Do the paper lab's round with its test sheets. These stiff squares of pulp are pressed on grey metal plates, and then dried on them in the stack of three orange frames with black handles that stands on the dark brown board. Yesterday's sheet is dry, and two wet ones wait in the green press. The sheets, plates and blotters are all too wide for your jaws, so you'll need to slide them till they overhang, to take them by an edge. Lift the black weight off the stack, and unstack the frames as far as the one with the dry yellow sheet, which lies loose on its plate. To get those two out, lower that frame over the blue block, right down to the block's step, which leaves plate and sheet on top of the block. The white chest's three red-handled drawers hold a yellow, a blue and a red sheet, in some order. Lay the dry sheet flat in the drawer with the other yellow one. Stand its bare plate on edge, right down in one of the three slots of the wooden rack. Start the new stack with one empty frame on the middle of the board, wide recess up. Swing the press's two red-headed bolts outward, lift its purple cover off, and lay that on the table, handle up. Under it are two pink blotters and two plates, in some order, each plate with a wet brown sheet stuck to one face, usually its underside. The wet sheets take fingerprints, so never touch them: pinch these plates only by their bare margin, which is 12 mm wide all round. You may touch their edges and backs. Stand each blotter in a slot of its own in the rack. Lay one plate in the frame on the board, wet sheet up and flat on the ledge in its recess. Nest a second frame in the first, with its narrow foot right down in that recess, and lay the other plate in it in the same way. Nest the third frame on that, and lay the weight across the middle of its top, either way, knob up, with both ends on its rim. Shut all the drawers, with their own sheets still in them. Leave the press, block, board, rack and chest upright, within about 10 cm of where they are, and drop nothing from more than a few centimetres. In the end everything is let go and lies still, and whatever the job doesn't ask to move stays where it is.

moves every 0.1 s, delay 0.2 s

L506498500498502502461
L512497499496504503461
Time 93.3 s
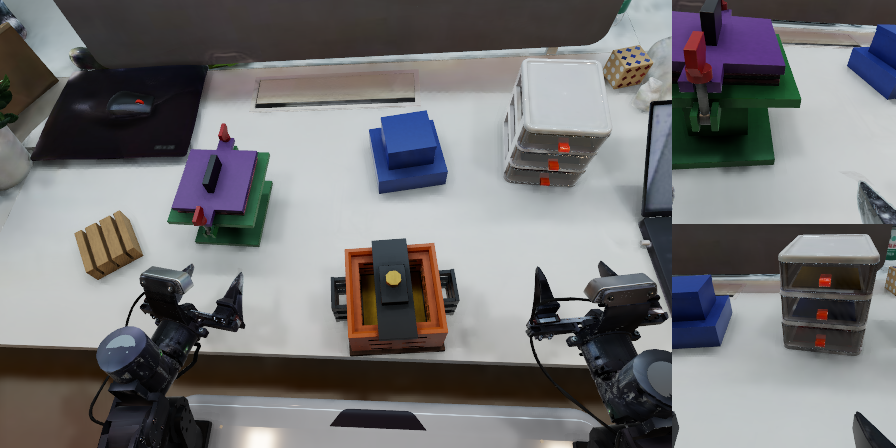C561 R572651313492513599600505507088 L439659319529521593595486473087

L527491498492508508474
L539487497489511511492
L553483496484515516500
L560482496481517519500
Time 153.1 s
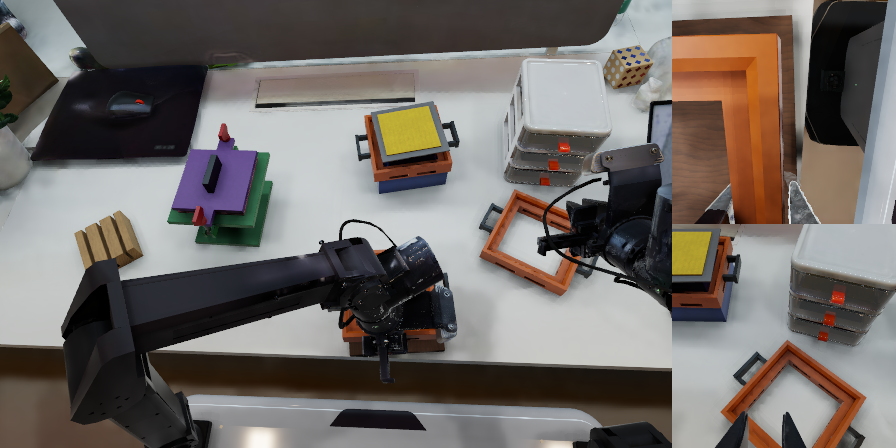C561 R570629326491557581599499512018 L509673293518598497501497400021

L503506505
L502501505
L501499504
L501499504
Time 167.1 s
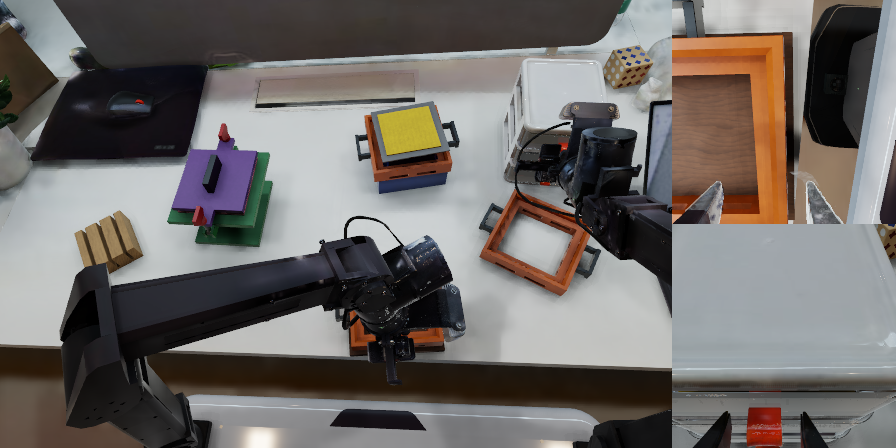C561 R585656368515552584599499483035 L510668293518598500503499400037

R501495502
R500495502
R500495502
R500495502
R500495502
R500495502
R500495502
R500496501
R500497501
R500497501
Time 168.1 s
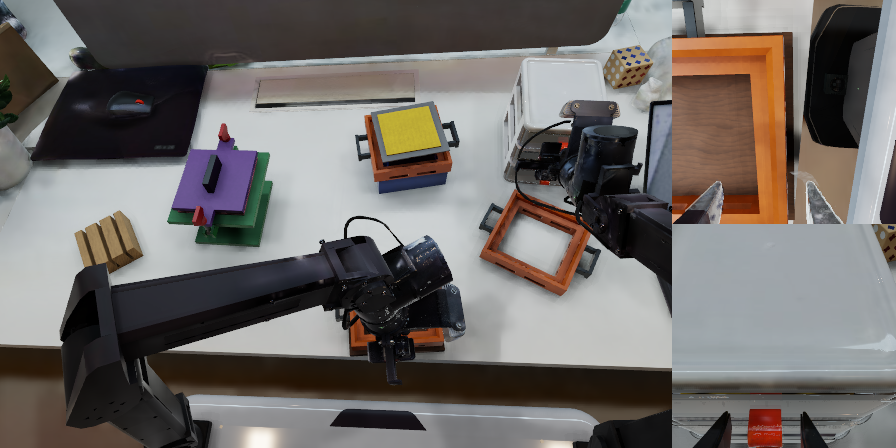C561 R585655369515552584599499483035 L510668293518598500503499400037

R500497501
R500497501
R500497501
R500498500
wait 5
R500500500500500500464
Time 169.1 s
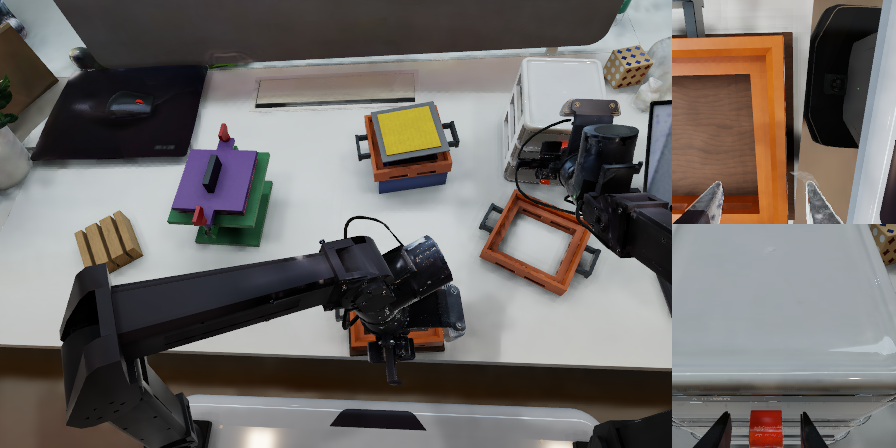C561 R585654369515551585599499484035 L510668293518598500503499400037

R500500500500500500464
R500501499499500500478
R501502499499500500494
R501502499499500500494
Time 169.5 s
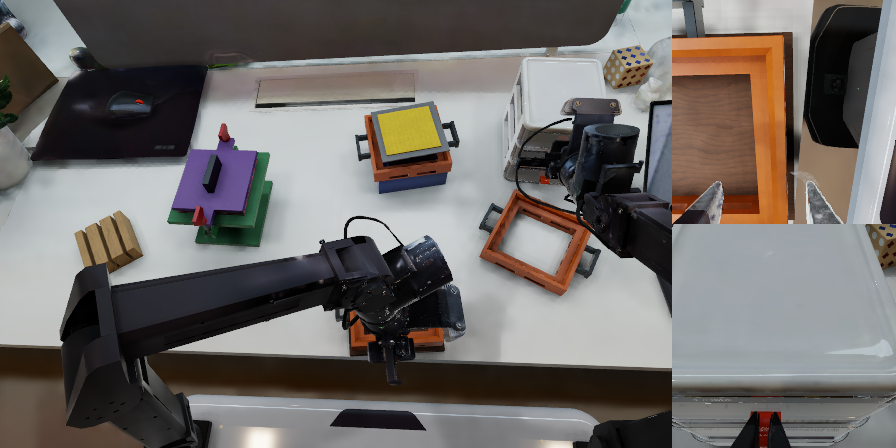C561 R585654369515550585599499484007 L510668293518598500503499400037

R500502499499500500494
R498502493
R498503486
R498504475
R496504468
R496504465
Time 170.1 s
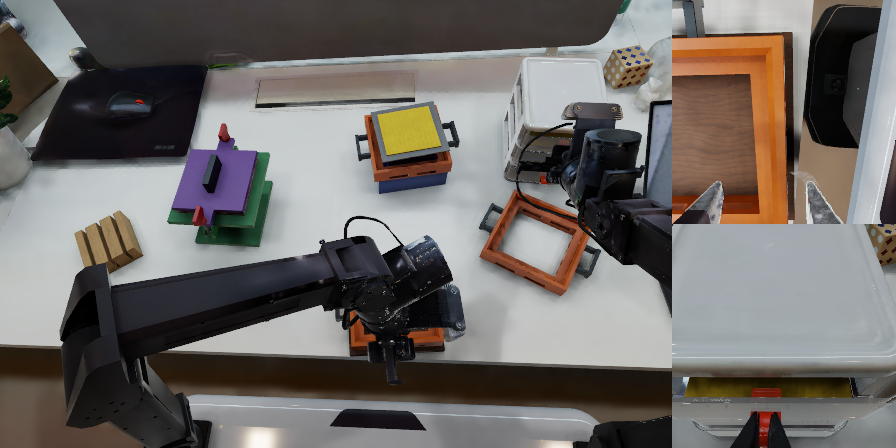C561 R584654366514550585599499484007 L510668293518598500503499400037

R496505465
R496505465
R496506465
R496506466
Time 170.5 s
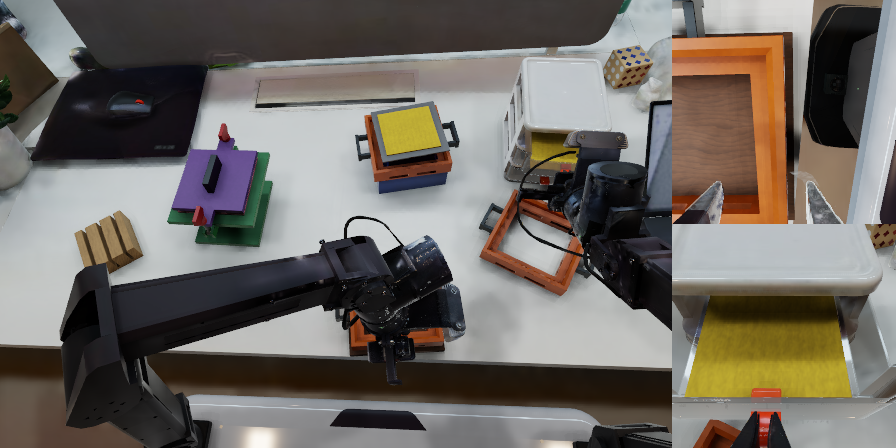C561 R582654353514550586599499484007 L510668293518598500503499400037

R496506467
R497506475
R498505483
R499505491
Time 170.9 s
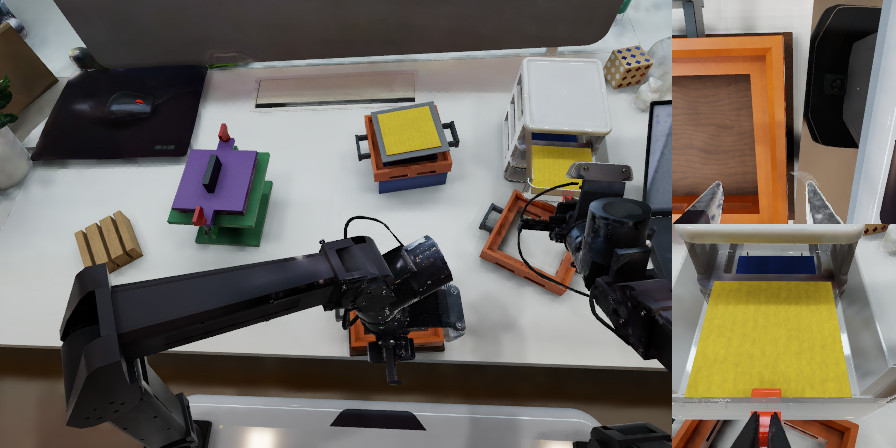C561 R580654342515549586599499484007 L510668293518598500503499400037

R500505496
R500505498
R500505498
R500505498
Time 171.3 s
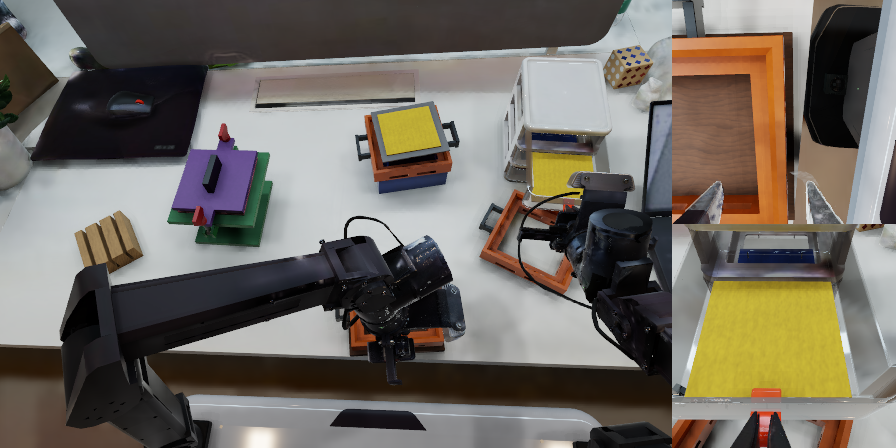C561 R580654338515549586599499484007 L510668293518598500503499400037

R500505498
R500505498
R500504498
R500504498
R500504498
R501504498
R501504498
R500504499
R500504499
R501504498
R501504499
R500504499
R500504499
R501504498
R501504499
R501504499
R500504499
R500504499
R501504498
R500504498
R500504498498500500540
R501504499498500500540
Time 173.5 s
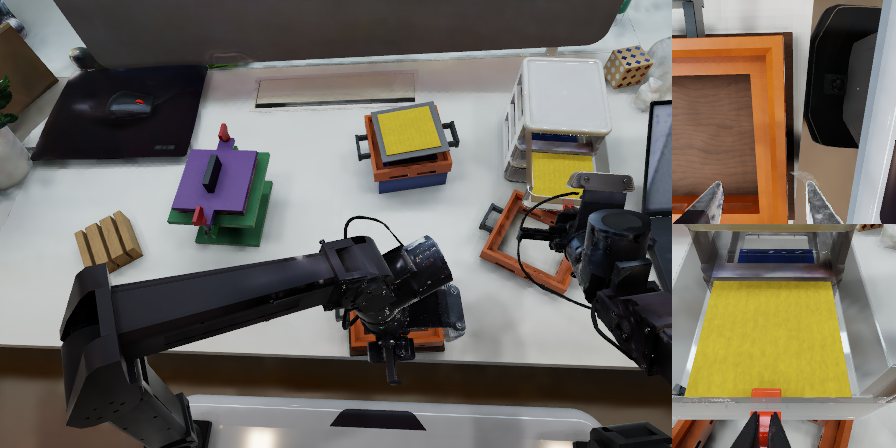C561 R580654338515549586599499483007 L510668293518598500503499400037

R501503499498500500540
R500501500500500500540
R500500500500500501538
R500499501500500501524
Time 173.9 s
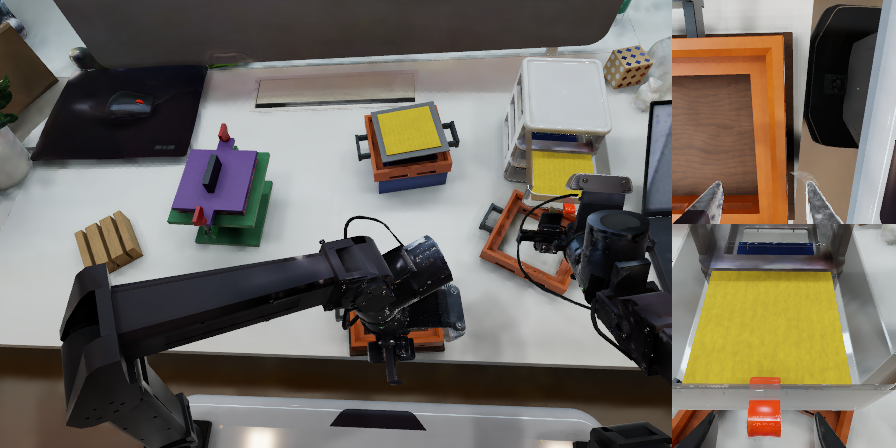C561 R580656338515551585599499483056 L510668293518598500503499400037

R500499501500500500508
hold
hold
hold
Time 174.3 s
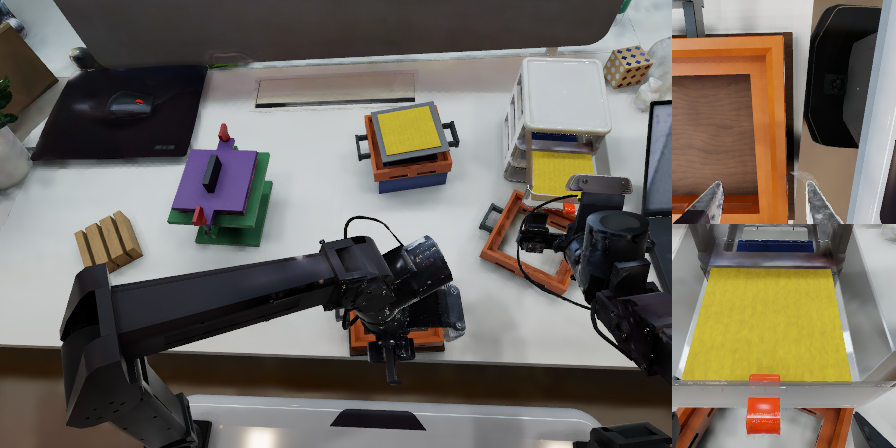C561 R580656338515551585599499483087 L510668293518598500503499400037

R500493499 L494497503501497498500
R499488496501500500500 L489494505502494497500
R498475489502500500500 L478488512505488494500
R498466483 L469484519508483491500
R489473492500494492500 L457476527511476488500
R479487501498487484500 L450471532513471486500
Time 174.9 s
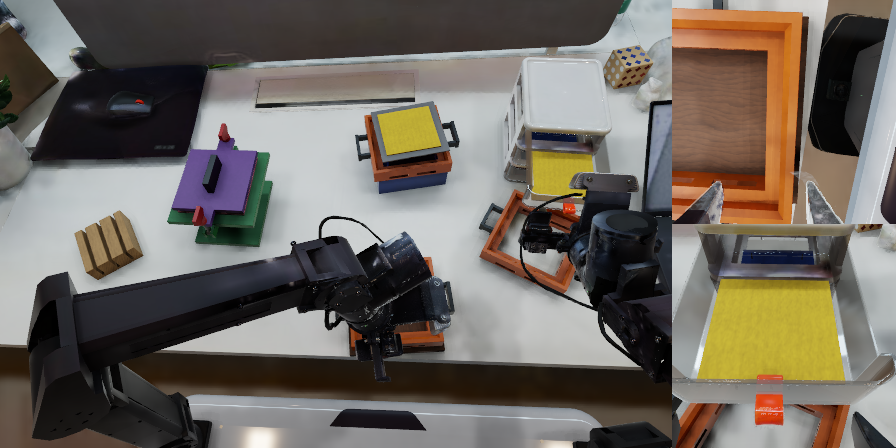C561 R579649335514550586599499484087 L504664295523597505512502401037

R471499510496480476500 L446469534514468485500
R468498515496477473500 L444469534514468485500
R467497518497476471500 L443469534514468485500
R466496519499475471500 L443468534515468485500
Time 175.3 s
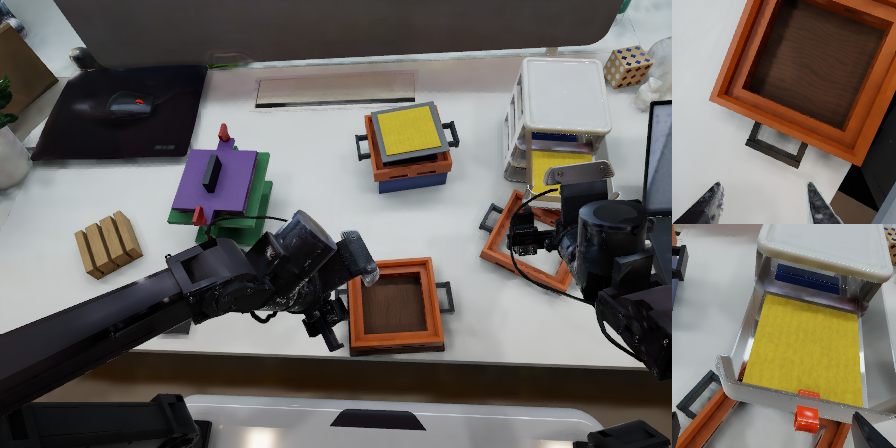C561 R570645336508551586598479503087 L485653307535589530547511413037

R466497518500475471500 L444469533515469485500
R466497518502474472500 L444469533514469485500
R465498519503474473500 L450472530512473486500
R464500519503473473500 L456474526511476487500
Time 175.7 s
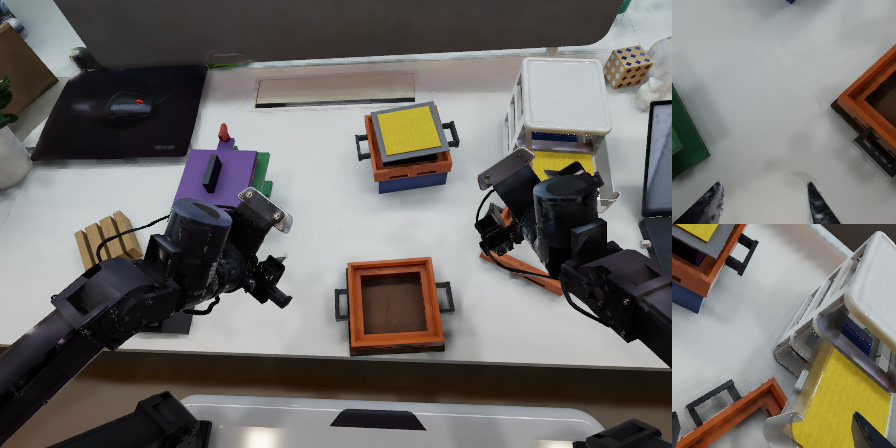C561 R558645342500554584582452530087 L466643318535576555577511437037

R463502518503473473500 L468480520509482490500
R463504518503473473500 L475484517508486492500
R463509518504473473500 L483489513505491494500
R463514518504472473500 L487492510504493495500
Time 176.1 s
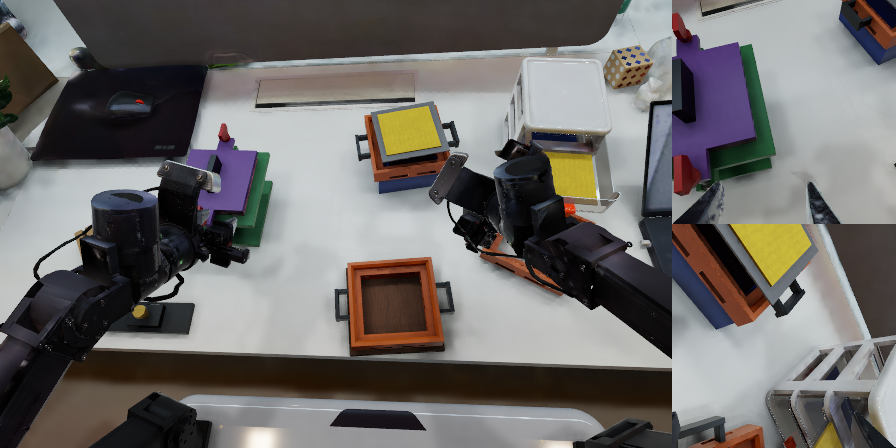C561 R546647349491555583548429552087 L449633328524562575594504466037

R464519519505474475500 L494495507503496497500
R465520521506475478500 L498496505502498498500
R474518522505483486500 L500498503
R483514523503490493500 L500499503
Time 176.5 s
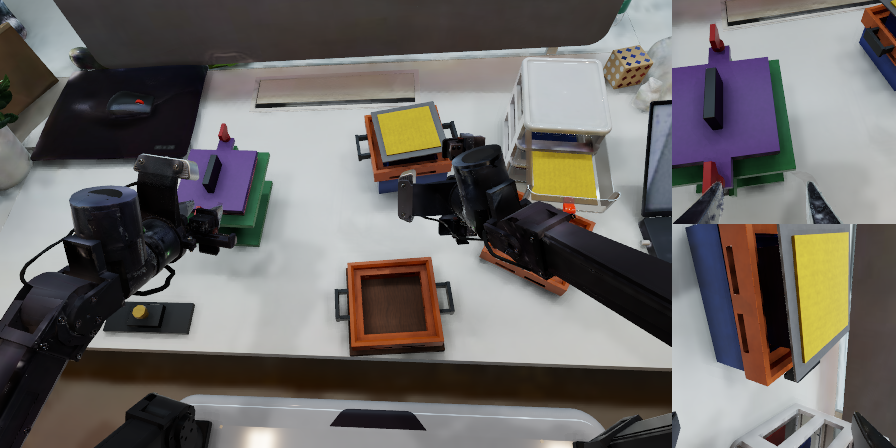C561 R532655357482559579498419559087 L444630331520558579597499476037

R490508518502496498500 L500499503
R494504512 L500499503
R497500507 L500499503
R497498504 L500499503
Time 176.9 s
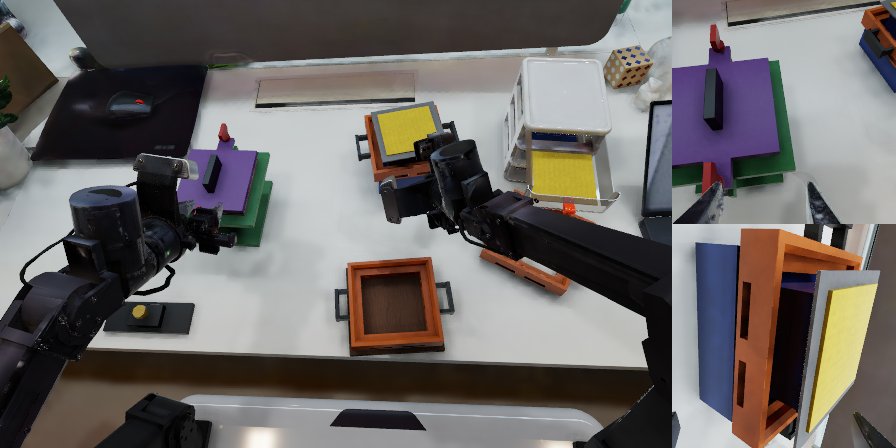C561 R526662364479559578483419557087 L444630331520557579597499476037

R497497502 L500498502
R498497501 L500498502
R498498501
R498498501
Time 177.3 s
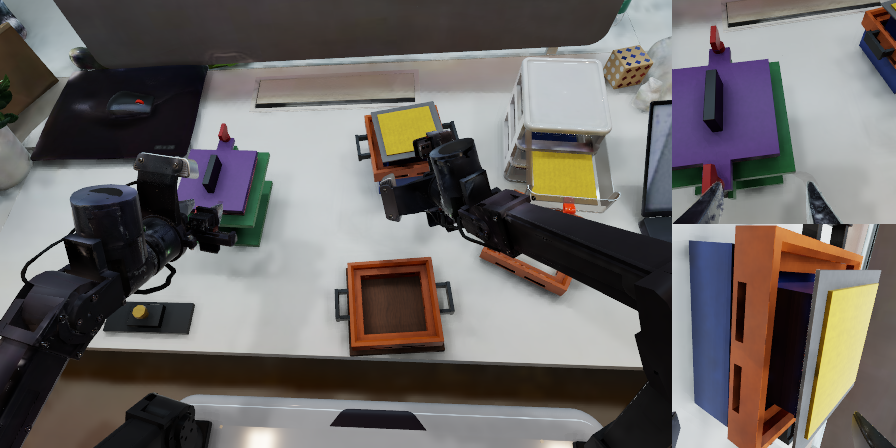C561 R526662365479559578483419556087 L444630332520557579597499476037

R498498501
R498498501
R498498501
R498498500
R499498500
R499498501
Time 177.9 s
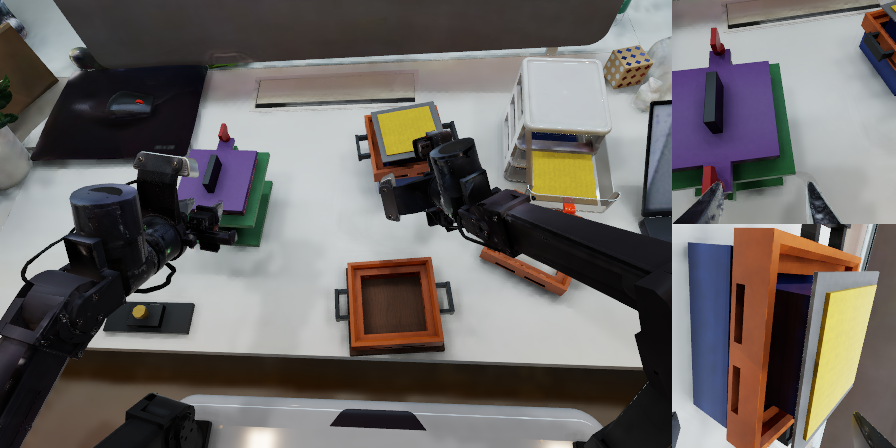C561 R526662365479559578483419556087 L444630332520557580597499476037

R499498501
R499498500
R499498500
R499498500
R499498500
R499498500
R499499501
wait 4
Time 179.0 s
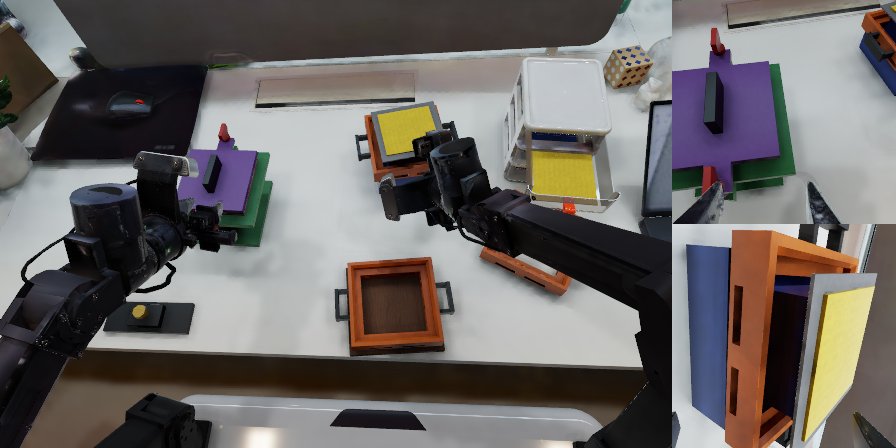C561 R526662365478558578483419556087 L444630332520557580597499476037

R498503505
R497507509
R495513516
R494516520
R494515517
R495512512
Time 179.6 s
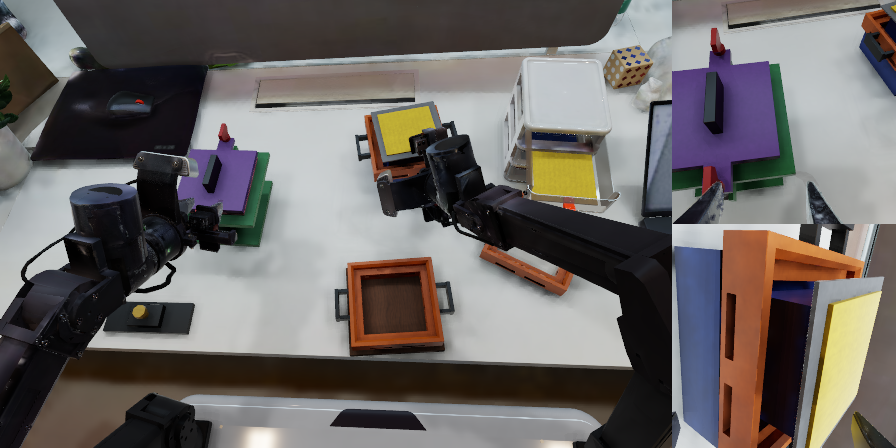C561 R525665370478558578483419556087 L444630332520557580597499476037

R496509508
R498507507
R499505503
R500504500
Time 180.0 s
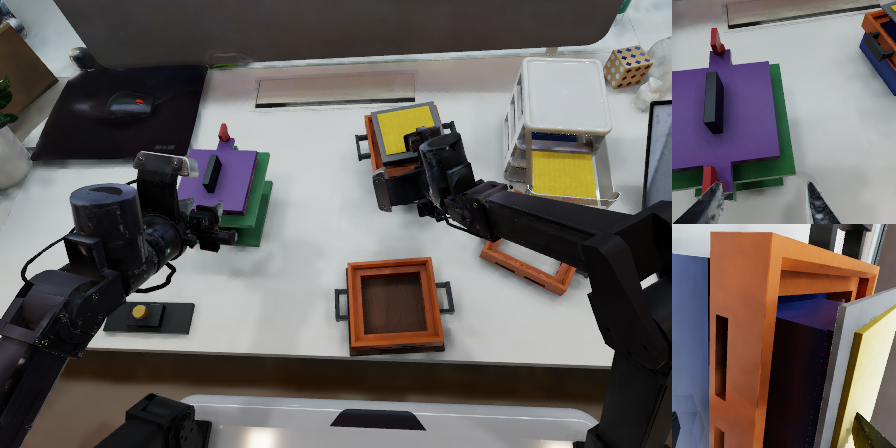C561 R523669375478558579483418555087 L444630332520557580597499476037

R501505495
R502505491
R503505486
R503505482
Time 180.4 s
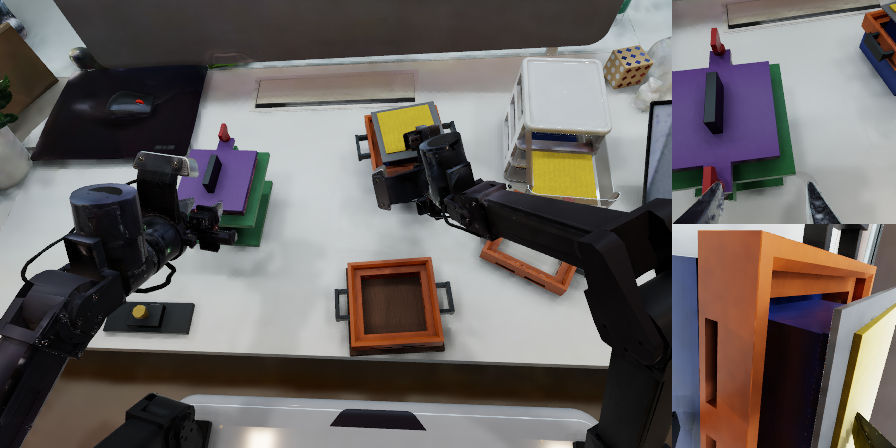C561 R523669375478557579484418555087 L444630332520557580597499476037

R503505482
R504505482
R504505484
R504505486
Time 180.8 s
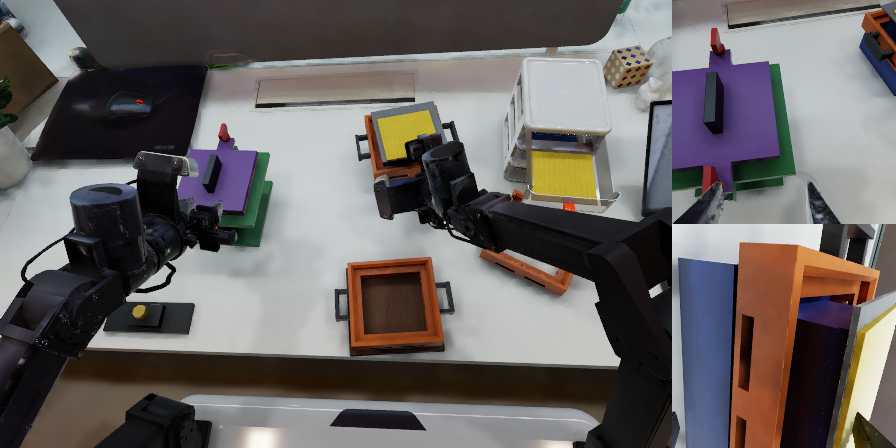C561 R523669370477557579483418554087 L444630332520557580597499476037

R503504491
R503504494
R502503496
R502502496
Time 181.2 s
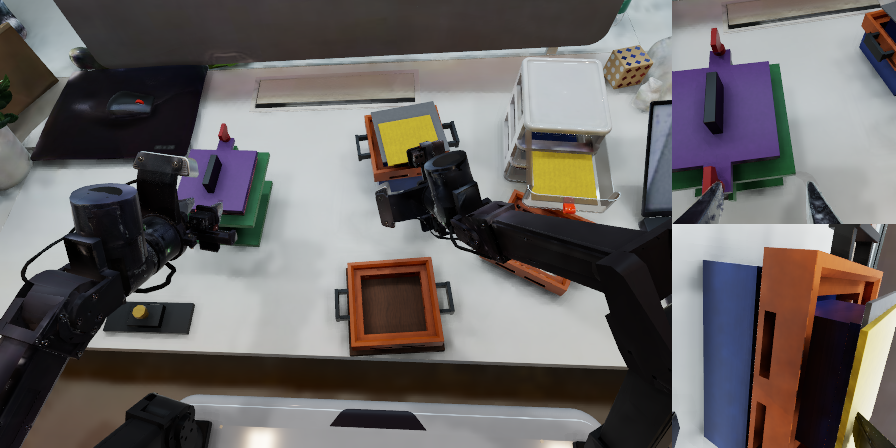C561 R524669367477557579483418554087 L444630332520557580597499476037

R502502496
R502501497
R503498494
R504494490
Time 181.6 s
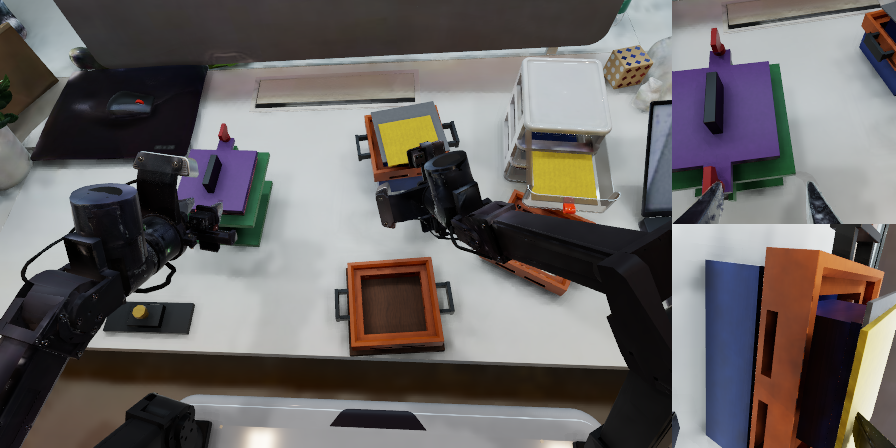C561 R524669367477557579483418555087 L444630332520557580597499476037

R506488484
R508484480
R507487484
R506492488
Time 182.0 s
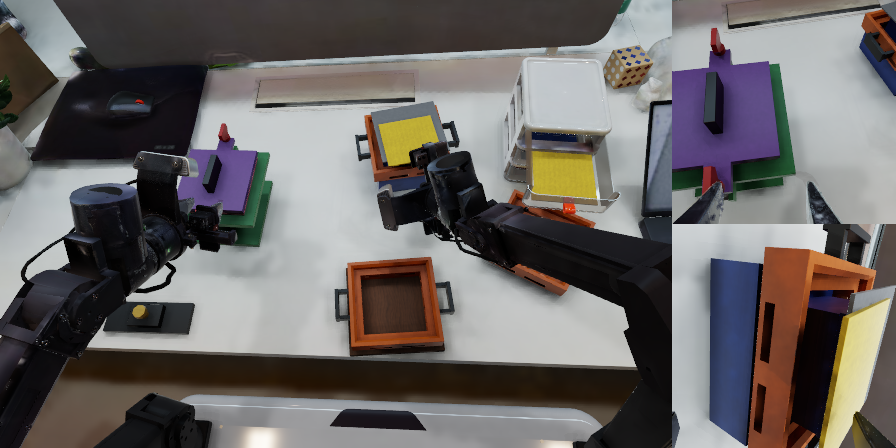C561 R525665363477558578483418555087 L444630332520557580597499476037

R504499493
R503502495
R502502497
R502502498
